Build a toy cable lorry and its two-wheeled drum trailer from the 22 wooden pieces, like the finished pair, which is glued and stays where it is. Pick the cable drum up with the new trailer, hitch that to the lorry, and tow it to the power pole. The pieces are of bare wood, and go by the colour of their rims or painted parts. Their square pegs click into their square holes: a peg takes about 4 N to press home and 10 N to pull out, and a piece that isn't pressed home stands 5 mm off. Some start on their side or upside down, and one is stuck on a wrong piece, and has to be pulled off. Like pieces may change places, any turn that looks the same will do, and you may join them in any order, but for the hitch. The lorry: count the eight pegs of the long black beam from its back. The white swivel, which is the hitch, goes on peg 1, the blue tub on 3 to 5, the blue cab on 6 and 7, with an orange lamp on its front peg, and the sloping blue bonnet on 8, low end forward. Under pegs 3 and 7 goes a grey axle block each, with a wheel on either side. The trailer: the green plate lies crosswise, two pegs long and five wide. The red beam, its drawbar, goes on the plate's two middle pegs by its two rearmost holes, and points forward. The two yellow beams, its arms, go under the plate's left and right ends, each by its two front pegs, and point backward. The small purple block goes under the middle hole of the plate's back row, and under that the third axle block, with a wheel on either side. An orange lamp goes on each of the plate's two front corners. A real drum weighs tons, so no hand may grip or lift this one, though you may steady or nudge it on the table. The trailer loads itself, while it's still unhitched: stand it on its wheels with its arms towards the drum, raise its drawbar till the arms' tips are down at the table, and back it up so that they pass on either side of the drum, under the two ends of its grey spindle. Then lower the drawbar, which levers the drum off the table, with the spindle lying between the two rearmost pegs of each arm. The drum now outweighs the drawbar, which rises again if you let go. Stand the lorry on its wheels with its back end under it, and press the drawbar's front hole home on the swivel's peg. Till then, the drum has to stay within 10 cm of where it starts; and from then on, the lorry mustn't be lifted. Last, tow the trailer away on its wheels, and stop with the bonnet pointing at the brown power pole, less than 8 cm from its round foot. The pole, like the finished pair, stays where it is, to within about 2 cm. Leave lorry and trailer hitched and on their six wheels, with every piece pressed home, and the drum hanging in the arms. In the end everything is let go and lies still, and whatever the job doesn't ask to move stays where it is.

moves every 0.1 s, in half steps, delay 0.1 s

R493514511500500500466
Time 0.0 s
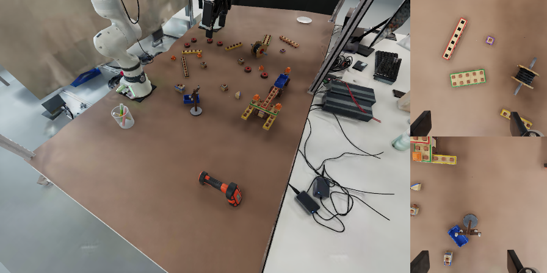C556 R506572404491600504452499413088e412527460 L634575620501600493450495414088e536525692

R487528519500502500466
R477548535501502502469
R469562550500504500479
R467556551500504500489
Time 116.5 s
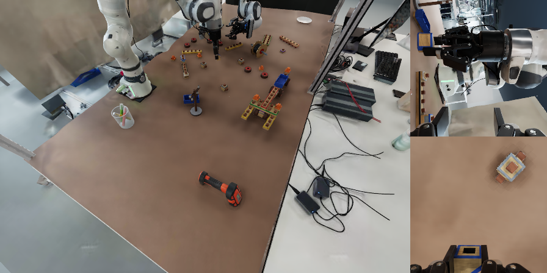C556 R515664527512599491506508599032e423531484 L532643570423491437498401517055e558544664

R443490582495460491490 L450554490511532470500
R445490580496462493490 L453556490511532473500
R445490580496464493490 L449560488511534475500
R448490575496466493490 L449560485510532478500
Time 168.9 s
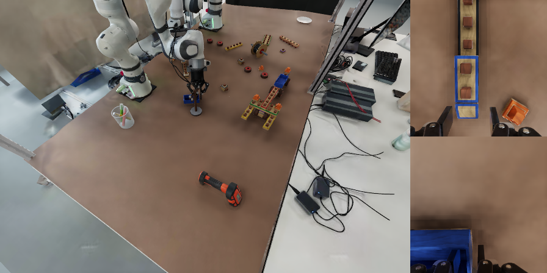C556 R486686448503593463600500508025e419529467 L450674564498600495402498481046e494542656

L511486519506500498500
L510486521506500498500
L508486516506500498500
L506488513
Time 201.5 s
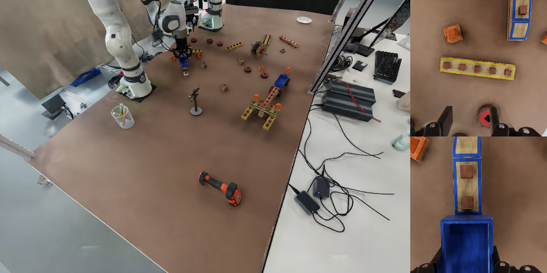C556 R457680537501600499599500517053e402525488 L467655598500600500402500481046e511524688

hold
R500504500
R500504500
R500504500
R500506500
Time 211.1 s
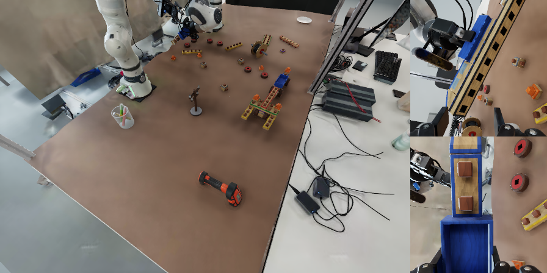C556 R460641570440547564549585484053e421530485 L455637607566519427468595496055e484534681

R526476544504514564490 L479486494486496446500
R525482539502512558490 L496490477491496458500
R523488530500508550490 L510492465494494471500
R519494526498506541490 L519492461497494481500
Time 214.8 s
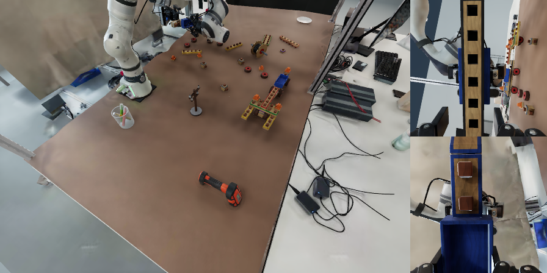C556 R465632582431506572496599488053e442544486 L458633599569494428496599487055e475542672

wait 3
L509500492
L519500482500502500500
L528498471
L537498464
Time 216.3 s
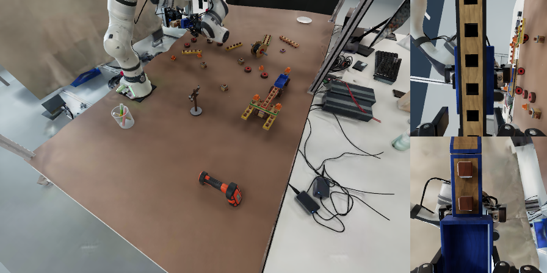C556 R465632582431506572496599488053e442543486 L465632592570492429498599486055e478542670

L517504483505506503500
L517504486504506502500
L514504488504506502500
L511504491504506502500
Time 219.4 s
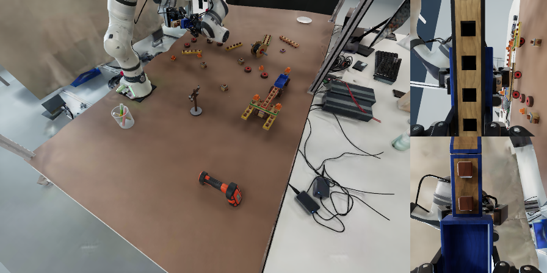C556 R465632582431507572496599488053e442543486 L468633589567494426496599488032e481539671

hold
hold
hold
hold
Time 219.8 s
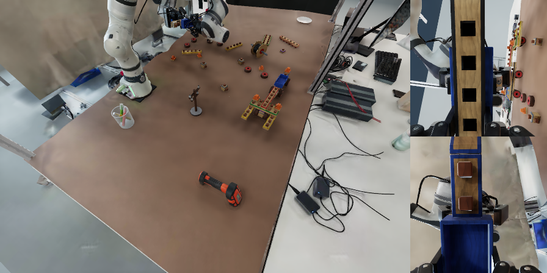C556 R465632582431507572496599488053e442543486 L468633589568493427496599488032e481540670

R498500501500500500516
R498500501500500500516
R498500501500500500516
R499500498500500500509
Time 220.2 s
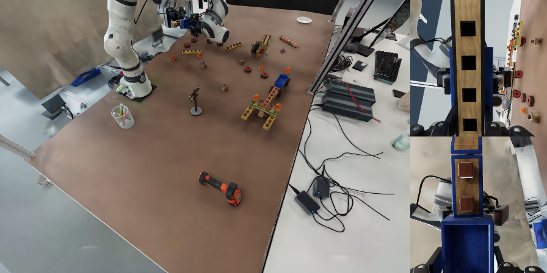C556 R465632582431507572496599488064e442543486 L468633589568494427496599488032e481540670

hold
L503498503
L503498503
L503498503
L503498503
L503498503
L503498503
R511500485 L496498508
R522498476 L493498514
R524498472 L492498515
R527496467 L490498516
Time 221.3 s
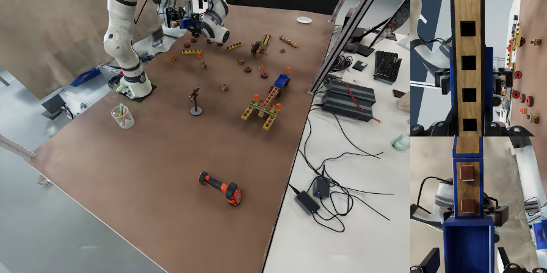C556 R467632581432507573497599488069e442543485 L467633589567494426496599488032e480540670

R524496467 L492498515
R520498468 L493498514
R517498470 L493498514
R517500473 L495498512
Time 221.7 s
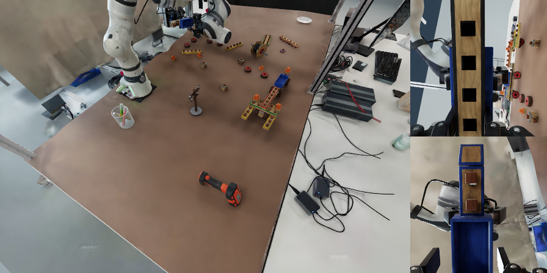C556 R470631579433507574497599488069e442543484 L466633591567494426496599488032e480540671

R515500474 L495500512
R515502474 L493500511
R514502476498494501500 L493500511
R512504480500494503500 L496500508
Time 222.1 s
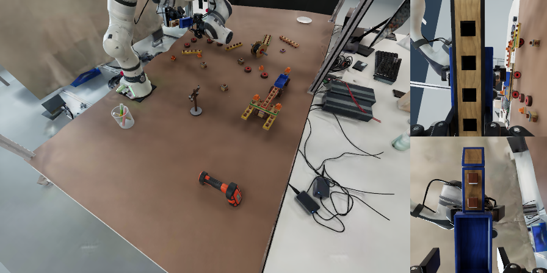C556 R472631576433507574498599488069e443543483 L465633592567494426496599488032e480540671

R507504484500494503500 L497500505
R504504486500494503500 L498500504
R504506489498494504500 L498500504
R504506489498494504500 L498500504
R504506489498494504500 L498500504
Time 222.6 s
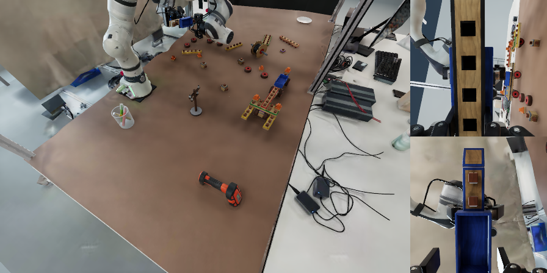C556 R472630575433508574498599488069e443544483 L465633592567494426496599488032e480540671

R505504491 L497502503
R505504493
R505502496
hold
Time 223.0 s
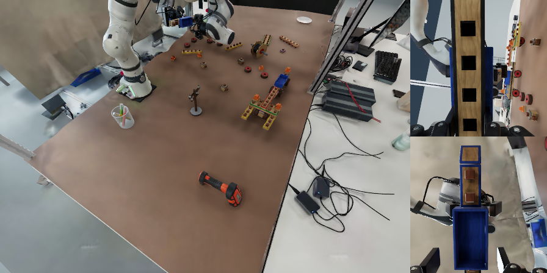C556 R473631574431507572497599488069e444545483 L465633593568494427496599488032e479540671

hold
hold
hold
hold
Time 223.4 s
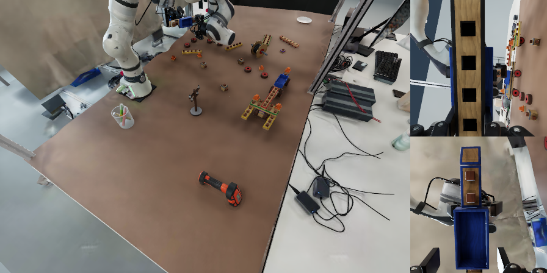C556 R473631574431507572496599487069e445545483 L464633593568494427496599488032e479540671

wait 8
R504498492496500495500 L501502494502502506490
R509498480491500492500 L501508489505502512490
R522498458480502485500 L502516480508502522490
R535498439472504479500 L501524470511502532490
R548500423464506473500 L504528461513500541490
R554498415459508469500 L504530458516498547490
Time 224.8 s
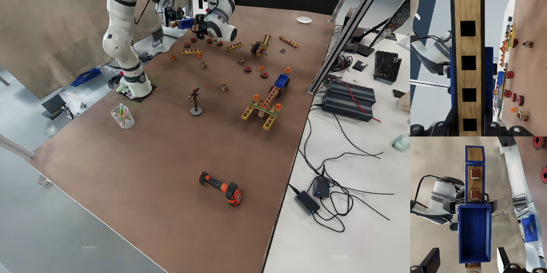C556 R476631567431519569504597477069e440542482 L464636590568502427486598490032e481539671

R544500434467506476500 L504522468512500539490
R541500434467506476500 L503522469513500541490
R543506430465506474500 L498528470515500542490
R536510444471506478500 L498526478512500537490
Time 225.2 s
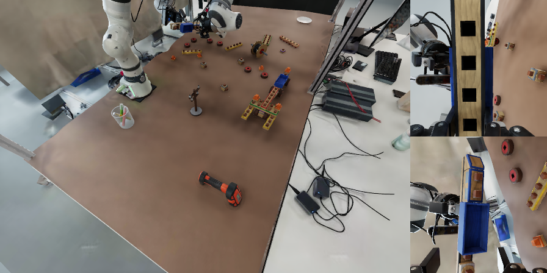C556 R481629557434537566514592463069e434537480 L465639584568517428470595494032e486536671

R541508437469508476500 L499526474514498538490
R545506429467508473500 L497528471513498541490
R538508440472508479500 L495524475511498535490
R539504434469508476500 L497524471514496538490
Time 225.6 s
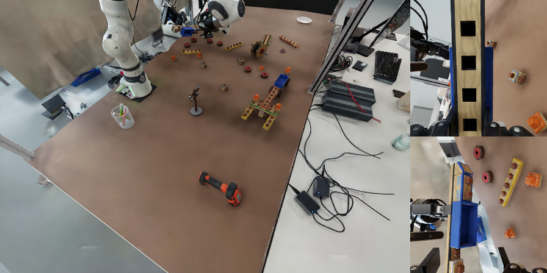C556 R487629548440554560523583449069e429533479 L465644580565532431454589498032e490534672

R542504429468508474500 L496526467513494541490
R537508441474508478500 L494524474511496535490
R539504434471508475500 L494524468512496537490
R542506429468508472500 L493526467513494541490
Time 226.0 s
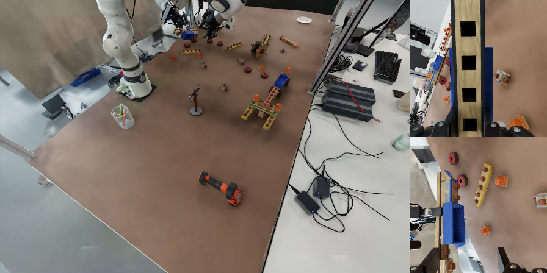C556 R493629538448568552531571437069e423530479 L466647576562546436440580500032e494533671

R532508439474508478500 L491522474511496535490
R534506435472508476500 L494522468512494537490
R538508427470508473500 L493524467515492540490
R532510439475506476500 L491520474513494534490
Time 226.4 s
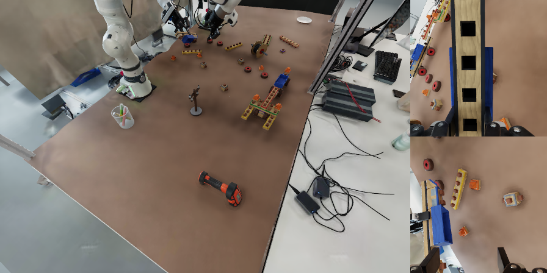C556 R499628529458580542536557426069e418528478 L466651572556559442427569500032e497533670

R534506435474508475500 L492520468514494535490
R536506428471508472500 L490522464517494536490
R531508437475508476500 L488520471516496531490
R533506433473508473500 L489524465517494533490
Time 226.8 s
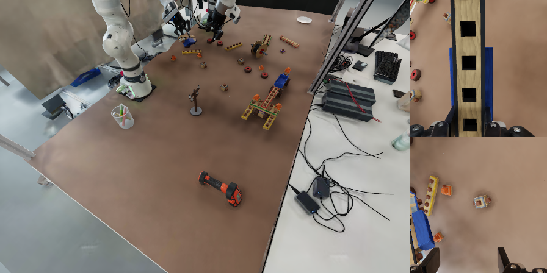C556 R504628519469590530540541418069e414527478 L466655568549571450417556497032e500533668

R538506427471508472500 L487530459517494536490
R530508439477506475500 L483528464514496530490
R530506436475506474500 L485532458517494533490
R533506431473506473500 L483536454518490537490
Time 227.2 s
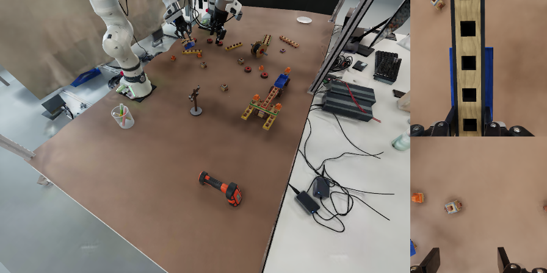C556 R510627509481597518541525412069e410525477 L467657565542581459410543494032e502534665

R535506429473506473500 L480540449522488542490
R531506435475506474500 L484540440523486543490
R525508448482504479500 L484542438523484543490
R517508457486504483500 L481542437523482543490
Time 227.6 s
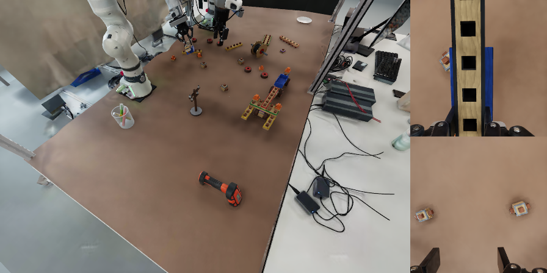C556 R515626500494600505541507409069e406524477 L467662560530591472405528488032e505536660

R508510472491502489500 L477540438523482543490
R504510483496502493500 L475540435525482542490
R502512490 L476538437522484539490
R502512493 L480538439524484535490
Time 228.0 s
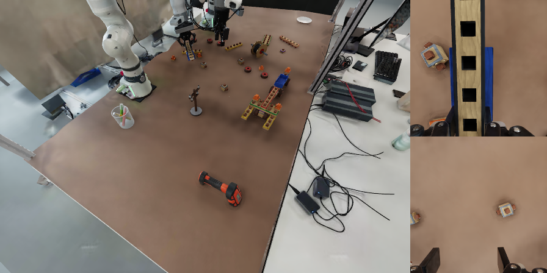C556 R517626496498600500540501408069e404524477 L467668554514598488403511477032e509542651

R502512493 L483540452518490524490
R501510494 L485540463511494517490
R501510494 L484536472505500512490
R500506497 L485528479503502510490
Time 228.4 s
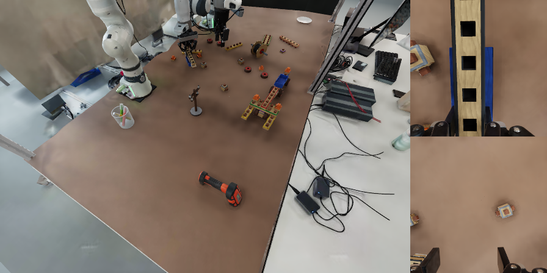C556 R517627496500600500539501408069e404524477 L466676549504600498405503470032e512549643

L487520482502502509490
L492514481499504506490
L495512481498504504490
L496512483498504504490
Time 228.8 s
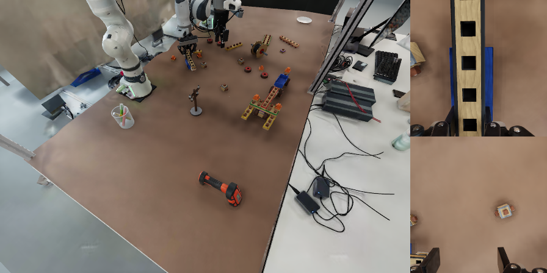C556 R517628495500600500539500408069e404524477 L465679549502600500405502469032e512552640

L496512483497506505490
L497508481495506504490
L496504480495506504490
L498500478495506504490
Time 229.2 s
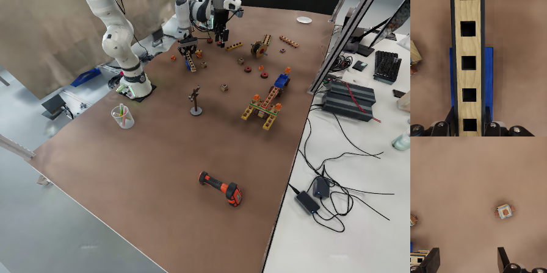C556 R517628495500600500539500408069e404524477 L465681550502600501405502469032e512553640

L498496478495506504490
L498496478495506504490
L498496478495506504490
L499498483495504504490
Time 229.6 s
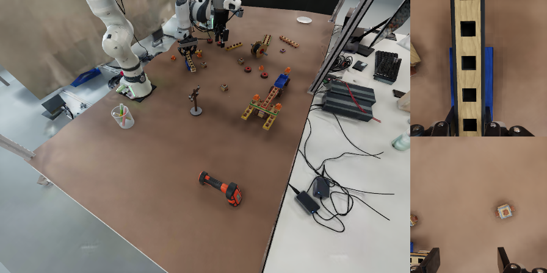C556 R517628495500600500539500408069e404524477 L465681549501600501405502470032e512554639

L497500487
L496502493
L497502497
hold
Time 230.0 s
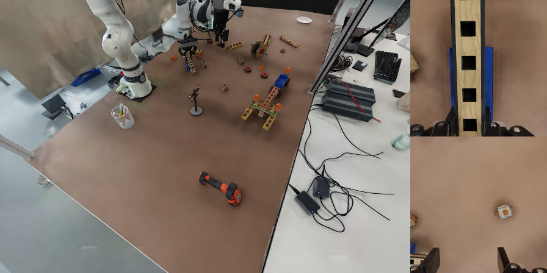C556 R517628495500600500539500408069e404524477 L465681547500600500404500471032e513554639

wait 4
L501502502
L501504502497500497490
L501506502
L501508502
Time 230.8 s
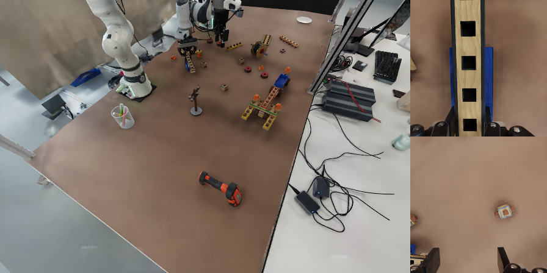C556 R517628495500600500540500408069e404524477 L464681547499600499404499471032e513555639

L503510503
L503510503
L503510503
L503510503
